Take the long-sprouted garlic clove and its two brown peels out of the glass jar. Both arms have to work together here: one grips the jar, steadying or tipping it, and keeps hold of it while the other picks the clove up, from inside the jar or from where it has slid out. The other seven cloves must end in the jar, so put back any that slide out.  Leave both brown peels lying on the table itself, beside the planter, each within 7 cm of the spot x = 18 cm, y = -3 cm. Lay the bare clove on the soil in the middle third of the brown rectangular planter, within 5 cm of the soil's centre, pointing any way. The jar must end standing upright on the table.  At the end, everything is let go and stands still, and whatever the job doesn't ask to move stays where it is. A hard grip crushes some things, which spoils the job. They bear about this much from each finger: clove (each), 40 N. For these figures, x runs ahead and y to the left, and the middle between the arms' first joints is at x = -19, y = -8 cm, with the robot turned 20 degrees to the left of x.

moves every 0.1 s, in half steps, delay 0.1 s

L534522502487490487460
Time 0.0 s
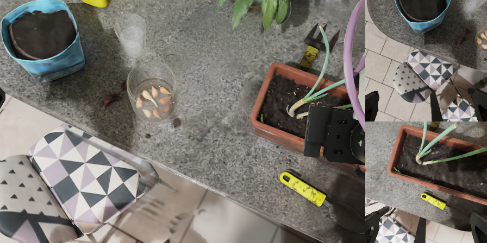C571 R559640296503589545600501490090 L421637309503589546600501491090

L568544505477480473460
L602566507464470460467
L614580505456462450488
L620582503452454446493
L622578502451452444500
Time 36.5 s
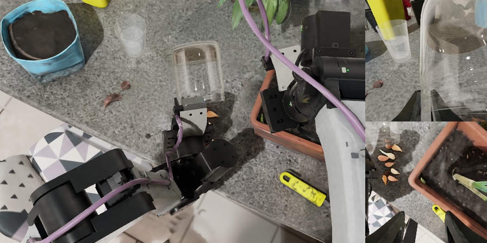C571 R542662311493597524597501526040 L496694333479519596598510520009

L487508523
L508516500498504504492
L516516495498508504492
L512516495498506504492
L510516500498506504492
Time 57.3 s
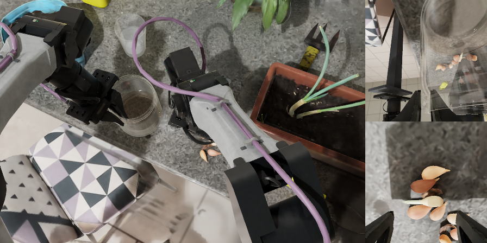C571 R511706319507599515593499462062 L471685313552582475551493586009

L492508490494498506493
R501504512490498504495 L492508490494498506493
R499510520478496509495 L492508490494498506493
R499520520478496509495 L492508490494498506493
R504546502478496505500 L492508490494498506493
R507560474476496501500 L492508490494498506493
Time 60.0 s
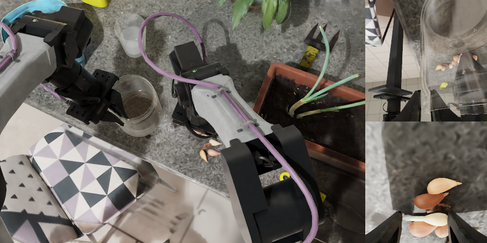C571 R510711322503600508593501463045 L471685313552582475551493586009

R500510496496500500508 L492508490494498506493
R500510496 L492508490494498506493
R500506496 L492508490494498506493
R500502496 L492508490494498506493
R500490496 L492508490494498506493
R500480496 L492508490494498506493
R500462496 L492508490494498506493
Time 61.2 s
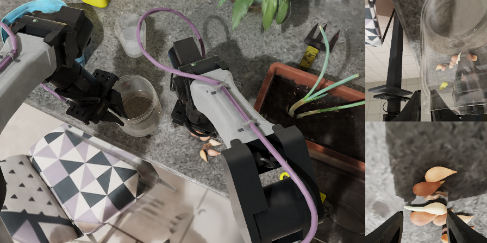C571 R510708319503600502593498464042 L471685313552582475551493586009

R501442512510500502500 L492508490494498506493
R500500500500500500508 L492508490494498506493
R500500500 L492506490494498506493
L492508490494498506493
R500492504 L492508490494498506493
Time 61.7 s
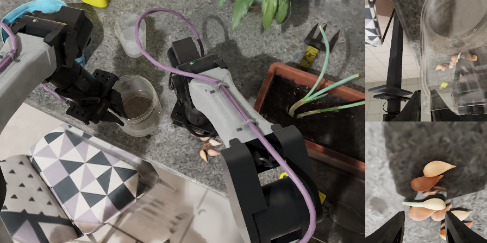C571 R510709318504600499593496464040 L471685313552582475551493586009

R500484510 L492508490494498506493
R500482510 L492508490494498506493
R500482510 L492508490494498506493
R500482508 L492506490494498506493
R501476516512502501517 L492508490494498506493
R501470522522502503517 L492508490494498506493
R503472524520502503510 L492508490494498506493
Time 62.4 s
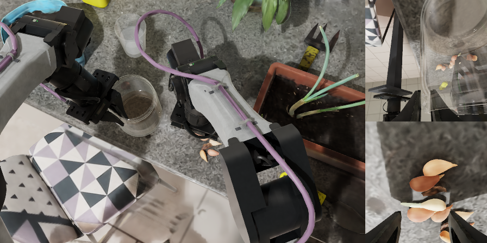C571 R509708318503600501593498464056 L471685313552582475551493586009

R507478524516502501500 L492508490494498506493
R507496524510502500500 L492508490494498506493
R509512518508502498500 L492508490494498506493
R509518512506500498500 L492508490494498506493
R510524506 L492508490494498506493
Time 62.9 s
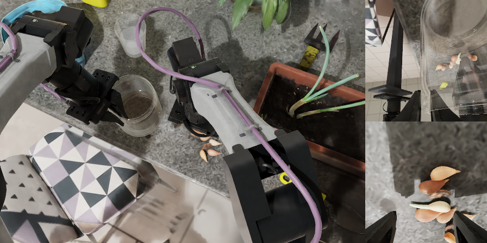C571 R509707321501600507593502464056 L471685313552582475551493586009

R508524500 L492506490494498506493
R508520498 L492508490494498506493
R508518496 L492508490494498506493
R508514498 L492508490494498506493
R508510498500502496495 L492508490494498506493
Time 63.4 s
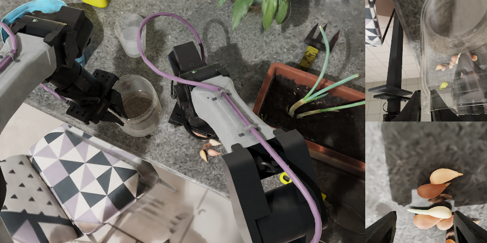C571 R509709320501600508593502464056 L471685313552582475551493586009

R506508500500502496495 L492506490494498506493
R506508500500502496495 L492508490494498506493
R508508500500502496495 L492508490494498506493
R506508500500502496495 L492508490494498506493
R506508498 L492508490494498506493
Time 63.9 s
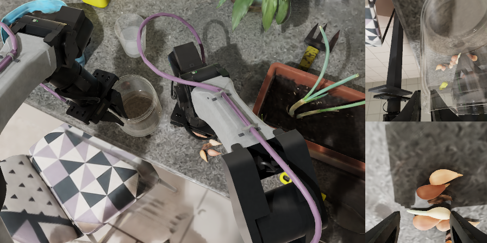C571 R509709320501600508593502464047 L471685313552582475551493586009

R504508498 L492508490494498506493
R504508498 L492508490494498506493
R502506498 L492508490494498506493
R504502498498498500500 L492508490494498506493
R508498496 L492508490494498506493
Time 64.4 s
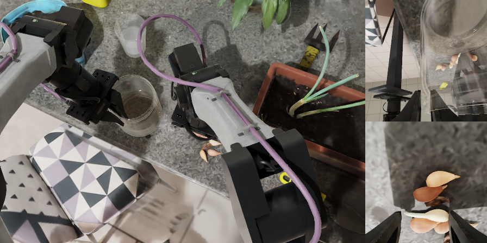C571 R510710320503600508593501464047 L471685313552582475551493586009

R514498495500492500500 L492508490494498506493
R520498497502486500500 L492508490494498506493
R522494499504478500500 L492506490494498506493
R526486505506474500500 L492508490494498506493
R528480507508472500500 L492508490494498506493
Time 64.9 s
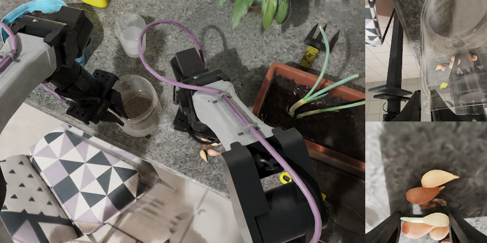C571 R511712319502600508596500471047 L471685313552582475551493586009

R530480509508470500500 L492508490494498506493
R524480507508474500500 L492508490494498506493
R520480507506478500500 L492508490494498506493
R514480507506486500500 L492508490494498506493
R510480506504490500500 L492508490494498506493
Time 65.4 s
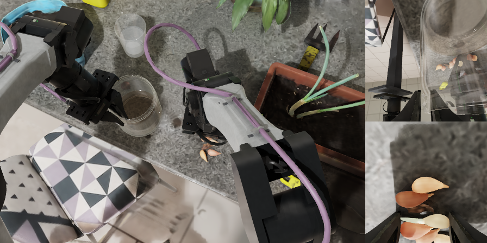C571 R514712319501600510599500484047 L471685313552582475551493586009

R510480506504494500515 L492508490494498506493
R510480504504496500515 L492508490494498506493
R508480504504498502509 L492508490494498506493
R504482504 L492508490494498506493
R500482506 L492508490494498506493
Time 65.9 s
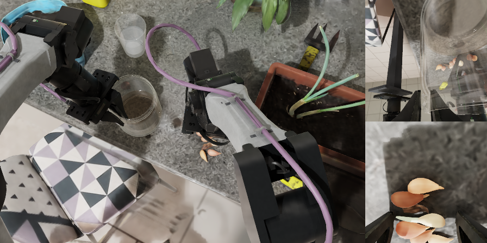C571 R516711319502599511599500486061 L471685313552582475551493586009

R498488504 L492508490494498506493
R494476506500496500500 L492508490494498506493
R492462510500494500500 L492508490494498506493
R489456517498480498495 L492508490494498506493
R487458521498468498495 L492508490494498506493
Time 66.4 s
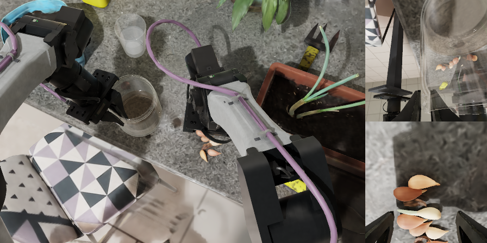C571 R516707321502599511599500489060 L471685313552582475551493586009

R487470515494454496495 L492506490494498506493
R488482507488444495495 L492508490494498506493
R490492502484438493495 L492508490494498506493
R490502500482432491495 L492508490494498506493
R496516492480430491495 L492508490494498506493
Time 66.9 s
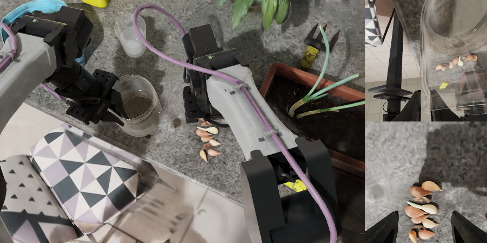C571 R514699325501599511598497520050 L471685313552582475551493586009

R499522486478430491495 L492508490494498506493
R501522484480434491495 L492508490494498506493
R503520488482436491495 L492508490494498506493
R507522488482438491495 L492508490494498506493
R509524488482440491495 L492508490494498506493
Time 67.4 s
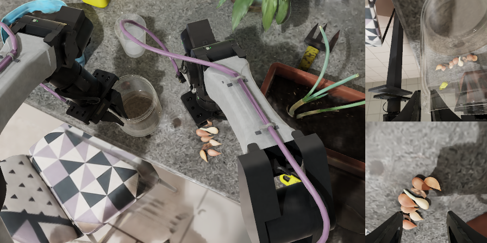C571 R515699323504600504582495556041 L471685313552582475551493586009

R511528485482440491495 L492508490494498506493
R513530483482438491495 L492508490494498506493
R515530483484438491495 L492508490494498506493
R517532481482440491495 L492508490494498506493
R517532479482448491495 L492508490494498506493
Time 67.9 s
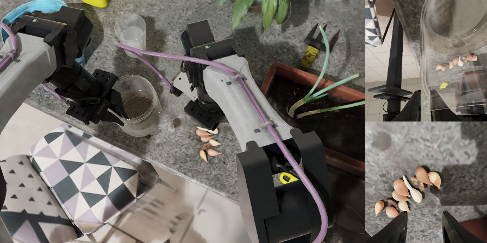C571 R517700321508600501556495582032 L471685313552582475551493586009

R517532477482456493495 L492508490494498506493
R513530479484470495495 L492508490494498506493
R509528482486482497495 L492508490494498506493
R505526486490492496500 L492506490494498506493
R503526486490496496500 L492508490494498506493
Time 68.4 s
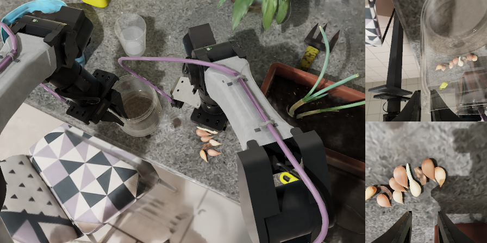C571 R519701320510599499540496592024 L471685313552582475551493586009

R501524488490498498500 L492508490494498506493
R500522490492500498500 L492508490494498506493
R500522490492500498500 L492508490494498506493
R500518492492500498500 L492508490494498506493
R500510494 L492508490494498506493
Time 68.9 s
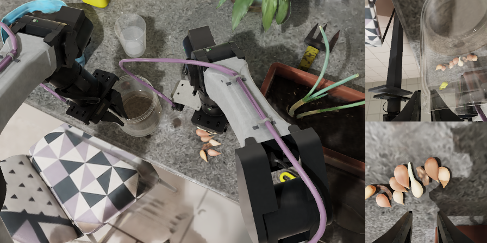C571 R519703318511599497539499592024 L471685313552582475551493586009

R500504496 L492506490494498506493
L492508490494498506493
R498496500 L492508490494498506493
R498496502 L492508490494498506493
R498496502 L492508490494498506493
R500496502 L492508490494498506493
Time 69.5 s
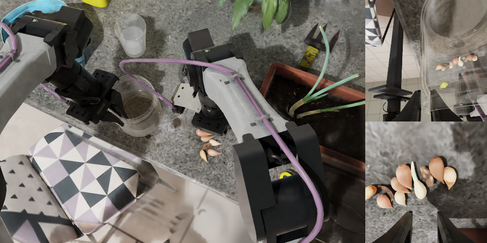C571 R519704317512599494539500592024 L471685313552582475551493586009

R498496504 L492508490494498506493
R498496504 L492506490494498506493
R498496504 L492508490494498506493
R500496504 L492508490494498506493
R500498504 L492508490494498506493
L492508490494498506493
L492508490494498506493
R496506500502490502495 L492506490494498506493
R494512498500478504495 L492508490494498506493
R492520496500478504500 L492508490494498506493
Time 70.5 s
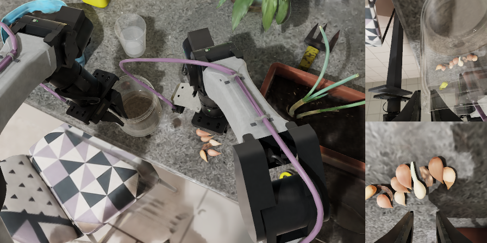C571 R519704318512599495537500593020 L471685313552582475551493586009

R494524492500484504500 L492508490494498506493
R494526494500490504500 L492508490494498506493
R494528496500494504500 L492508490494498506493
R492528498 L492508490494498506493
R494532496 L492508490494498506493
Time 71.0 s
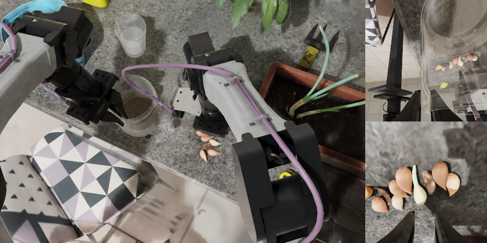C571 R519707318511599497531500595020 L471685313552582475551493586009

R494534492 L492508490494498506493
R496536492 L492508490494498506493
R496534492 L492508490494498506493
R496528492 L492508490494498506493
R496524492 L492506490494498506493
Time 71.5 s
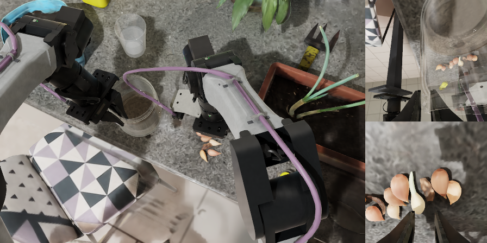C571 R519710318511599497531499595020 L471685313552582475551493586009

R496520490 L492508490494498506493
R496520490 L492508490494498506493
R495520488 L492508490494498506493
R495518488 L492506490494498506493
R496516490 L492508490494498506493
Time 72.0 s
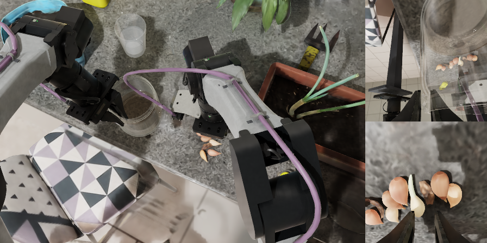C571 R519711318511599497531500595020 L471685313552582475551493586009

R496510496 L492508490494498506493
R496504500 L492508490494498506493
L492508490494498506493
L492508490494498506493
L492508490494498506493
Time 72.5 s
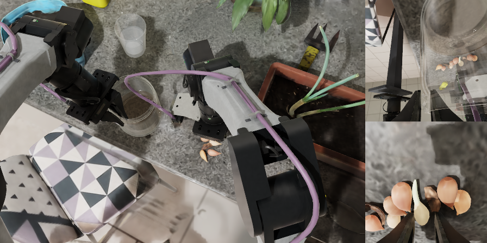C571 R518712317510599496530501595020 L471685313552582475551493586009

L492506490494498506493
L492508490494498506493
L492508490494498506493
R502498500500500498495 L492508490494498506493
R502498498500500498495 L492506490494498506493
R502498498500500498495 L492508490494498506493
R502500500500500498495 L492508490494498506493
R502500500500500498495 L492508490494498506493
L492508490494498506493
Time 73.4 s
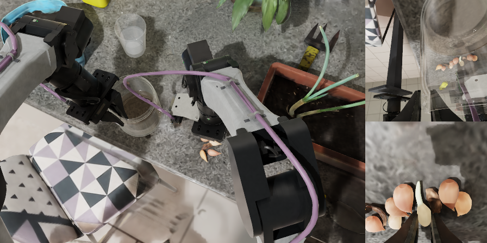C571 R518712317510599496530501595011 L471685313552582475551493586009

L492506490494498506493
L492508490494498506493
R502492500500502500495 L492506490494498506493
R500484502500502500508 L492508490494498506493
R500470504 L492506490494498506493
R500456506 L492508490494498506493
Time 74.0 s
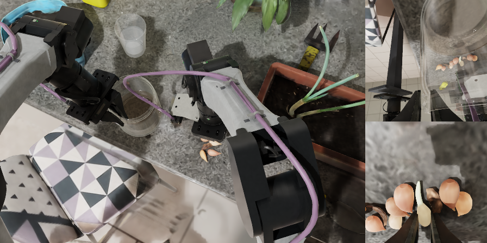C571 R518712317510599495530502595011 L471685313552582475551493586009

R498440510 L492508490494498506493
R498432510 L492508490494498506493
R500428504 L492508490494498506493
R500428502 L492508490494498506493
R500432502506500502500 L492508490494498506493
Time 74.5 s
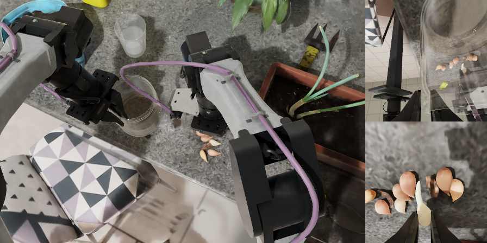C571 R518706317511599493530504595011 L471685313552582475551493586009

R500440504508500502500 L492508490494498506493
R500452504508500502500 L492508490494498506493
R500460506508502502500 L492508490494498506493
R498464508508502502500 L492508490494498506493
R498466510508502502500 L492508490494498506493
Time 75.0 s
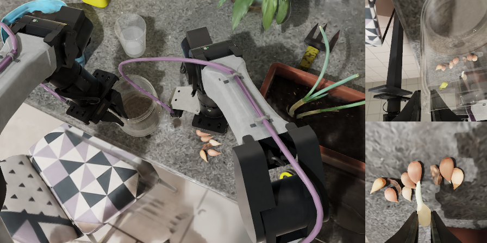C571 R519702316511599492530505595011 L471685313552582475551493586009

R499466512510500504500 L492508490494498506493
R499466512510500504500 L492508490494498506493
R499470512510500504500 L492508490494498506493
R498480510506502502500 L492508490494498506493
R500494504 L492508490494498506493
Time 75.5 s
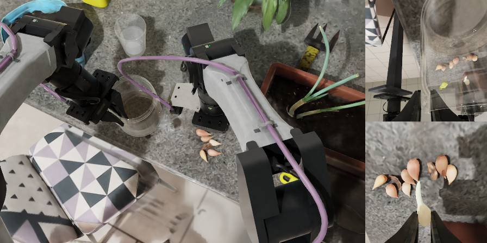C571 R518698318510599496530501595011 L471685313552582475551493586009

L492508490494498506493
R502506496 L492508490494498506493
R502506498 L492508490494498506493
R502506498 L492508490494498506493
R502506498 L492506490494498506493
R502506498 L492508490494498506493
R502506498 L492508490494498506493
R502504498 L492508490494498506493
R502506498 L492508490494498506493
R502506498 L492508490494498506493
R505486486512516501500 L496504496496500504539
R509466474524534503500 L500500500500500500539
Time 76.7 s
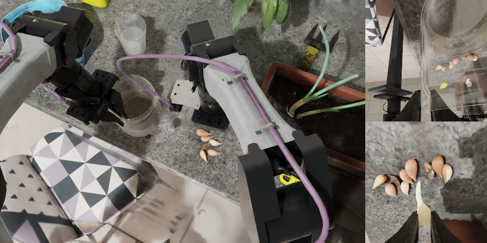C571 R518698317510599496532501595011 L471685312551582474551495586019

R513442467540552504500 L500498506504500500528
R511416481556562505500 L503488524514498497500
R513416487562568507500 L501488526514498497500
R517424485560570509500 L501486526516498497500
R533436480559574513500 L497470528516498497500
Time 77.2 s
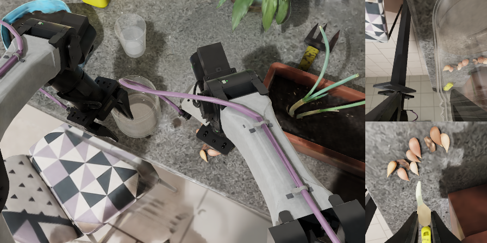C571 R523686306511598516562481576011 L471687310550581469552500585046

R547442480561576515500 L495452528516498497500
R559446481559574519500 L493432530514498497500
R565450487557570519500 L493416532516500497500
R578454490557568521500 L490398535522508493481
R582458488557566523500 L485390527526516493481
